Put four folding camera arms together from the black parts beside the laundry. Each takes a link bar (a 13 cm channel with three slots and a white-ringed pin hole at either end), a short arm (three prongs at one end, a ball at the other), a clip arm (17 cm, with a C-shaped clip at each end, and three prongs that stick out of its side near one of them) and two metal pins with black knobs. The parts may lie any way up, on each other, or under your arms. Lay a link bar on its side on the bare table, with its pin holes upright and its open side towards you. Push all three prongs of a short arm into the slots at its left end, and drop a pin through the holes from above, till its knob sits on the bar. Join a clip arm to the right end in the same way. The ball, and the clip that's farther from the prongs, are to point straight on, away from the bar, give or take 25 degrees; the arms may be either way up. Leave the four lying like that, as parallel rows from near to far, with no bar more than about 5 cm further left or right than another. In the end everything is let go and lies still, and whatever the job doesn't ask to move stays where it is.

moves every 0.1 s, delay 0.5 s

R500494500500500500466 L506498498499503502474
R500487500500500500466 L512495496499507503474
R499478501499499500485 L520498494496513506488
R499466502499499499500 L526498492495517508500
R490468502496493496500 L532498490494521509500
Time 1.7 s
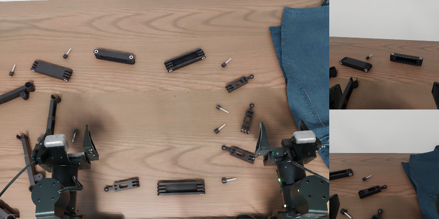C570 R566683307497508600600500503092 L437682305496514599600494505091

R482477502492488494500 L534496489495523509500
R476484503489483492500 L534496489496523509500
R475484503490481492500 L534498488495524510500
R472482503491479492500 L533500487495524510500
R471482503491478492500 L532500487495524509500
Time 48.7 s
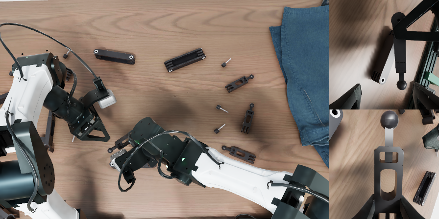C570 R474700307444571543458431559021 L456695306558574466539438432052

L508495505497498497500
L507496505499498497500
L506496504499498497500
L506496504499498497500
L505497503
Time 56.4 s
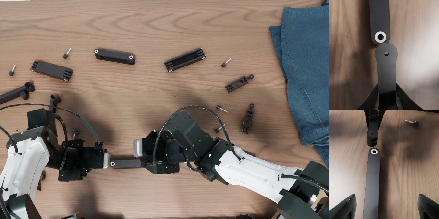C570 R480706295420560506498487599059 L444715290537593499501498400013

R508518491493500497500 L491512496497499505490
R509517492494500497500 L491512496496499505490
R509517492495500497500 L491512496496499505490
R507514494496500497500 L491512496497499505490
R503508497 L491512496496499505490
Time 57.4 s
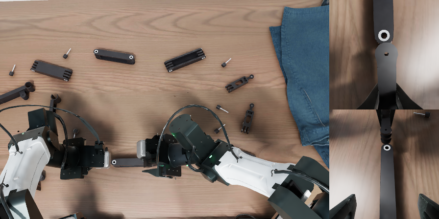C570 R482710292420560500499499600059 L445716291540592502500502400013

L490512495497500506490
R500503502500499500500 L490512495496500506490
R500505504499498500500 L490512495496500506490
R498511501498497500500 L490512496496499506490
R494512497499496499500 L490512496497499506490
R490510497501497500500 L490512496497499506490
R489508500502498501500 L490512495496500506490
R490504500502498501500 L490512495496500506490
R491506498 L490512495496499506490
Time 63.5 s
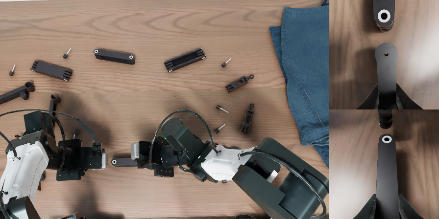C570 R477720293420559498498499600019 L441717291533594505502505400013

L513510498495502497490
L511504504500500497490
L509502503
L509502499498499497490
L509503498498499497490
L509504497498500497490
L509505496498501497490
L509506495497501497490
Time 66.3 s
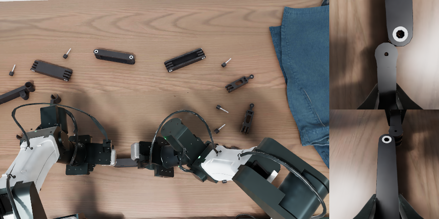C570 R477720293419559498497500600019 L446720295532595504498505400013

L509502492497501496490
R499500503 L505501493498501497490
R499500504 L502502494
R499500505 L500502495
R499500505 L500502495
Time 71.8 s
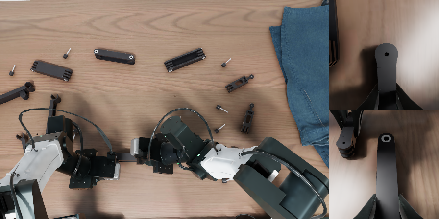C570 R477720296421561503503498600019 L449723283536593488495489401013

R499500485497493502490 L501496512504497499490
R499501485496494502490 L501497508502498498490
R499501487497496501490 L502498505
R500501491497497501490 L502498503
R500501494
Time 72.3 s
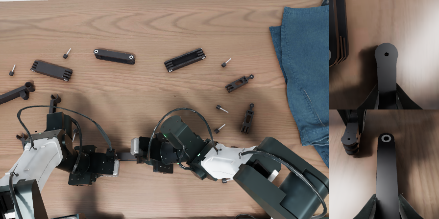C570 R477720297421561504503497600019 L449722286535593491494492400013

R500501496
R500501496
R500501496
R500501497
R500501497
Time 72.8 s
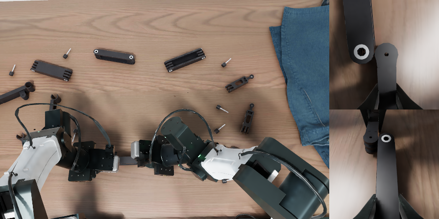C570 R477720294420560499498499600019 L449721289536593494496495400013

R500501497
R500501497
R500501497
R500501497
R500501497
R500501497
R500501497 L496500498500498500490
R500501497 L491500497501497500490
R500501497 L486500497
R500501498 L483501496
L483500498501503502490
L485500499501505502490
R501501505502502499490 L488500500501506502490
R501501508502503498490 L493500501501505503490
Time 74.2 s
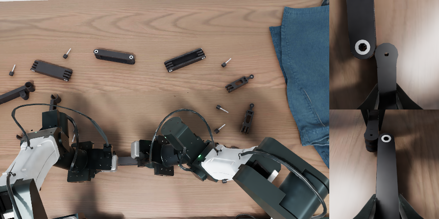C570 R477720294420559499498500600019 L448721288538592495500494400013

R501501508502503498490 L497500503501503503490
R501501508503503499490 L498500504501501503490
R500500509503503499490 L499499506501500504490
R501501508502503498490 L499499505501500504490
R501501507502503499490 L499499504501501503490
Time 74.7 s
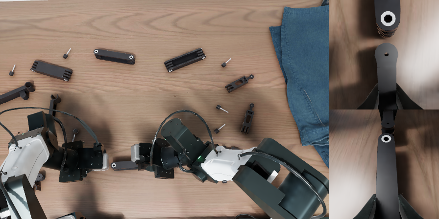C570 R477720291419558494495502600019 L443720290539592498502496400013

R500499507502502499490 L498500502501501503490
R500500506502502499490 L498500501501502503490
R500499507502502500490 L498500501501502503490
R500500507502502500490 L498500501501502503490
R501501506502502499490 L498500501501502503490
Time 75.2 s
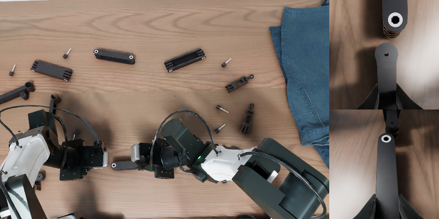C570 R477720291419558494495502600019 L443720291538592499504497400013

R501500506502502499490 L497500500501502503490
R500500506 L497500500
R500500506 L497500500
R500500506502502499490
R500500506
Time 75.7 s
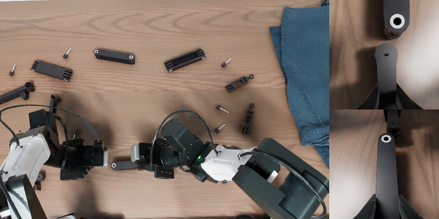C570 R477720291419558494495502600019 L443720291538593499504497400013

R500499506502502500490
R500499506502502500490
R501500505
R501500505
R501500504 L502499497
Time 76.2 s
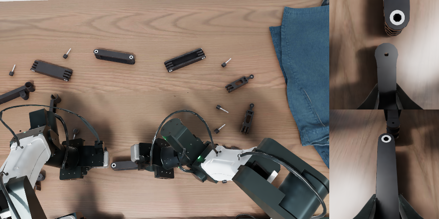C570 R476720291419558494495502600019 L442720291536593499503497400013

R500500503 L503499495
R501500502 L505500492
R501500502 L505502490
R501500502 L504504489
R501500502 L503504490497500499490
R501500502 L503504490497500499490
R501500502 L503504490497500499490
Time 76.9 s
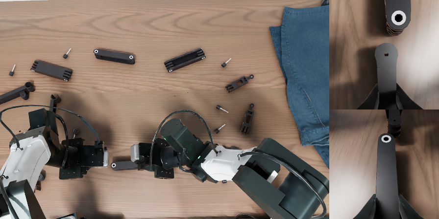C570 R476720291419559495495502600019 L442719292535594501502500400013

R501500502 L503504490497500499490
R501500502 L502503493
R501500502 L501502496
R501500502 L501501498
R501500502
R501500502
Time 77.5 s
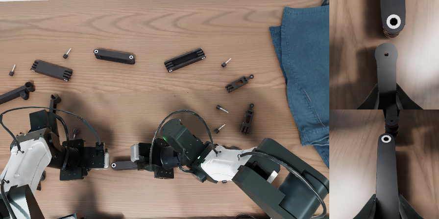C570 R476720291419559495495502600019 L443719291535594501502500400013

R501500502
R501500502
R501500502
R501500502 L502500499
R501500502 L504500498499500500490
R501500502 L505500498499499500490
R501500502 L505500500499497501490
R501500502 L504500500499496501490
R501500502 L503500501498496500490
R501500502 L503501500498496498490
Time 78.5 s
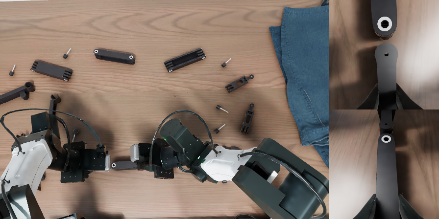C570 R476720291419559495495502600019 L444720289535594499501499400013

R501500502 L504502500498497498490
R501500502 L504503500499497498490
R501500502 L504504500499498498490
R501500502 L504504499498498498490
R501500502 L505504499498498498490
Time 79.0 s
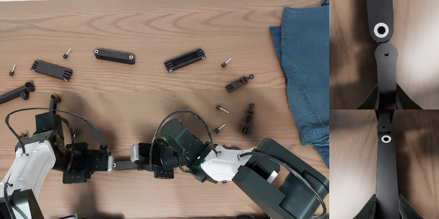C570 R476720291419559495495502600019 L445720289533594499502498400013

R501500502 L505504499498498497490
R501500502 L505504499498498497490
R501500502 L505505499498498497490
R501500502 L505505498498498497490
R501500502 L506502500499499497490
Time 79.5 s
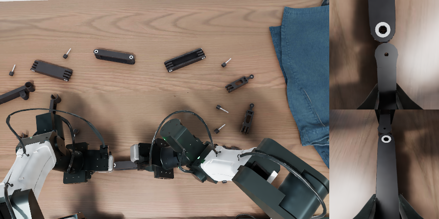C570 R476720291419559495495502600019 L445720289532595499503498400013

R501500502 L507498501501500498490
R501500502 L509498503501502498490
R501500502 L510498504501503498490
R501500502 L510498506501503498490
R501500502 L507498506
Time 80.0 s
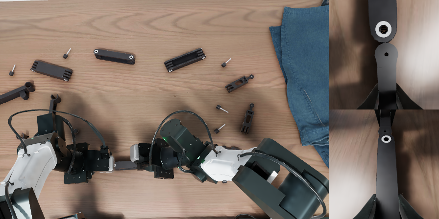C570 R476720291419559495495502600019 L445721289532595500503499400013

R501500502 L505498506
R501500502 L503498506
R501500502 L503498506
R501500502 L503498506
R501500502 L503498506
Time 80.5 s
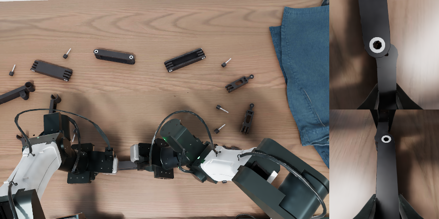C570 R476720291419559495495502600019 L447721288532595498497499400013

R501500502 L502498506
R501500502 L502498505
R501500502 L501498505
R501500502 L501498505
R501500502 L500498504
R501500502 L500498504
R501500502 L500498503
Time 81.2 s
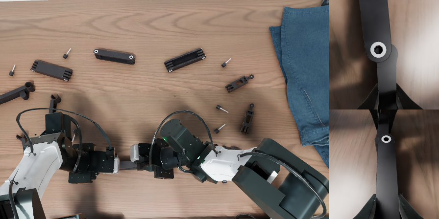C570 R476720291419559495495502600019 L448721289533594498497499400013

L501498502
L501498501
hold
hold
R502500499
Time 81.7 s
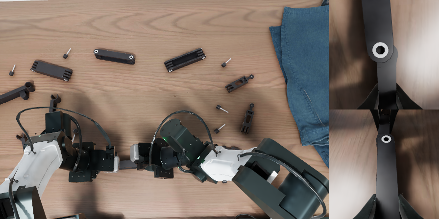C570 R476720292419559496496501600019 L448721289533594498498499400013

R502500499
R502500499 L502499503500501500490
R501500499 L504499505500502500490
R501500498 L503499504
R501500498 L503499503
R500500497 L502499502
R500500498 L502499502
R500500498 L502499502
R500500498 L502499502
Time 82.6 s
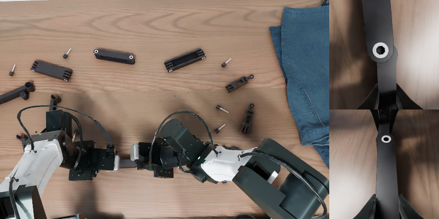C570 R476720292419559498497500600019 L448721290533595498497499400013

L502499502
R500500498 L502499502
R499500498 L502499501
R499500498 L501499501
R499500498
R499500498
hold
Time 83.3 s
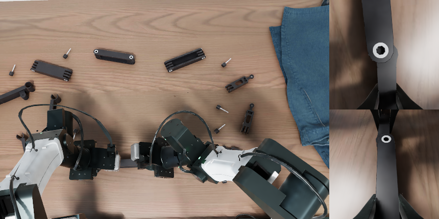C570 R477720292419559498497500600019 L449721291533595498496499400013

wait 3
L499498501501499499490
L498497500502498499490
L501497502502500499490
L504497503502502499490
L505497503502503499490
L504497503
L503498502
L503499501
L503499501
L503499500
L503499500
L503499500
L502499500
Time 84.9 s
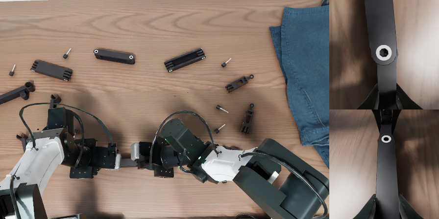C570 R477720292419559498497500600019 L449721292532595498495500400013

L502499500
L502499500
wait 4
L501499500500500499534
L501499500500500499534
L496503497499500503521
L488511489496500508500
L485512488495500510500
L485512488495499510500
L485506492497499510500
L486497498500499509500
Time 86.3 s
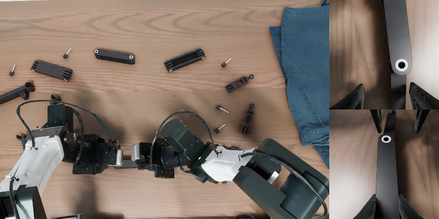C570 R477720292420559497497500600019 L453718295541591503494505400046

L488488503502499508500
L489481507504499507500
L490475513503499506500
L490470515502499506500
L488480513495493507500
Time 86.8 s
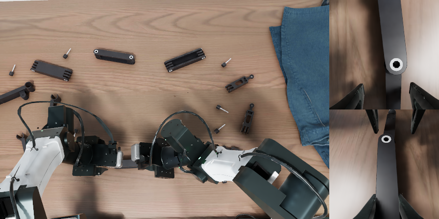C570 R477720292420559497497500600019 L452718293539592501494503400046

L486491509489488508500
L484501510486483510500
L482505513486481512500
L481504517488479513500
L481503517488479514500
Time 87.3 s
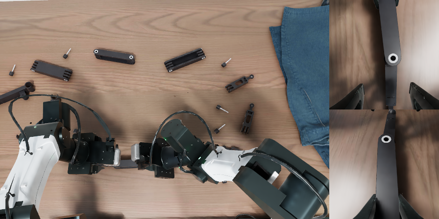C570 R477720292420559497497500600019 L451710293537593500494502400046

L480504517488478514493
L480504517488478515493
L480504516488478515495
L480504517488478515500
L480505517489478516500
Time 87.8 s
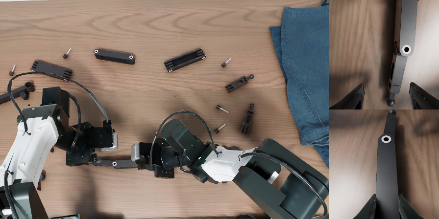C570 R477720292420559497497500600019 L448709297532594492513487402046

L480505517489478517500
L480504516490478517500
L479504517490478518500
L479504517491479518500
L479505517491479519500
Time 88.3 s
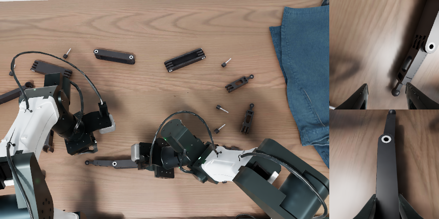C570 R477720292420559497497500600019 L444710303525595483539475411038

L479505517491479519500
L478505517492479519500
L478505517492479520500
L478505517493480521500
L481505513495485517500
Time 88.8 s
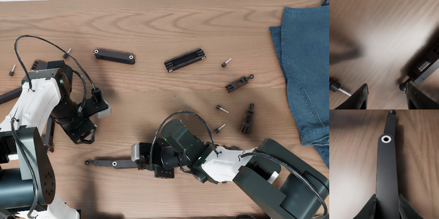C570 R477720292420559497497500600019 L440711309517595476563470428038

L482504511496487516500
L483503510496488516500
L483504511496489516500
L484504509496491514500
L484503507496490515500
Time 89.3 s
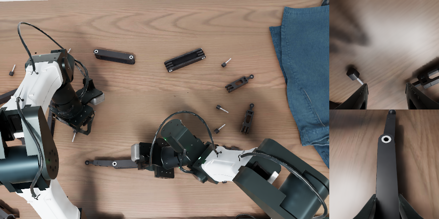C570 R477720292420559497497500600019 L436712315509594468583475450038

L483502506496489516500
L482502506495487518500
L481502506495487518500
L483502506497491515500
L486502504498495512500
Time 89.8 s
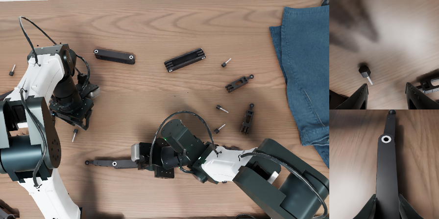C570 R477720292420559497497500600019 L434713317504593464591482463038

L488502503499498510500
L488502503499499509500
L489502503499500508500
L489502503499500508500
L491502502499501506500
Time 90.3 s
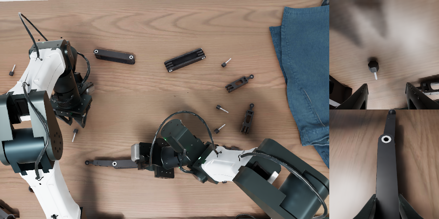C570 R477720292420559497497500600019 L432713319500591460597490477038

L493501501499501505500
L496500501
hold
hold
hold
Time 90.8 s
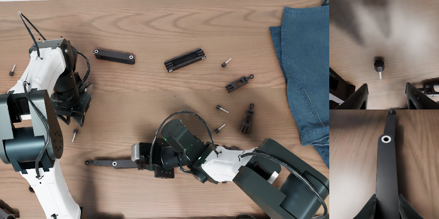C570 R477720292420559497497500600019 L430713319496591459598495479038

hold
hold
L500503497501498499500
L498505493501497499500
L498509490500497499500
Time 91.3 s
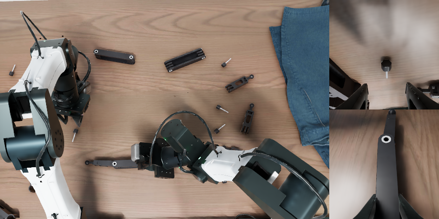C570 R477720292420559497497500600019 L429713319492591459598499478038

L499510487498498499500
L499510489
L499511491
L498512491
L498512491
L498510491
L497510492
L497511494500498499500
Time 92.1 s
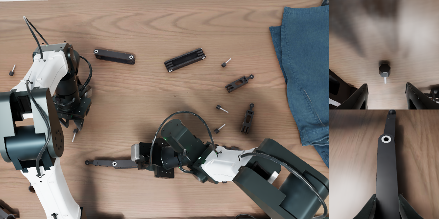C570 R477720292420559497497500600019 L429716317492590458598499479038

L497513494
L497511493
L497508492
L497506492
L497505492
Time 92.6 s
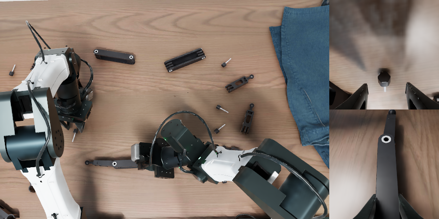C570 R477720292420559497497500600019 L429719317492591459598499479038

L498505493
L498503495
L500502498
L500501498
hold
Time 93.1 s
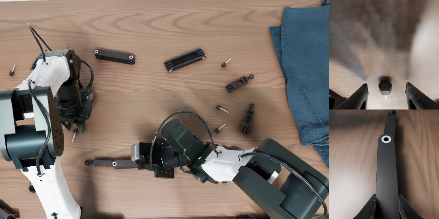C570 R477720292420559497497500600019 L429721317492591459598499479038

hold
hold
L502502499
L503503499
L503503498
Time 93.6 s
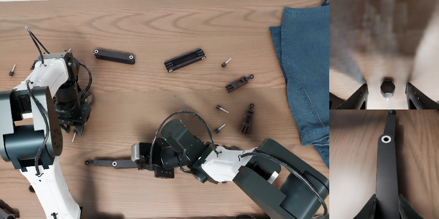C570 R477720292420559497497500600019 L428722315493591458598499480038

L503502497
L503503497500501500495
L503503497500501500495
L503503498500501500494
L503503498499501500494
L503503498499501500494
L503503499499501500494
L503503499499501500494
L503503499500501500494
L502503499500500500494
L501502499499500500494
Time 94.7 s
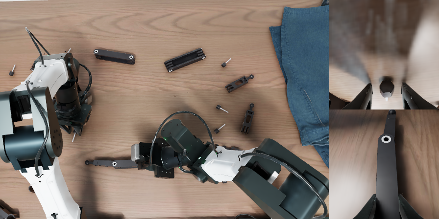C570 R477720292420559497497500600019 L428722315493591459598499481029

L501502499499500500494
L501503499499500500494
L501503499500500500495
L501502500500500500495
L501502499499500500495
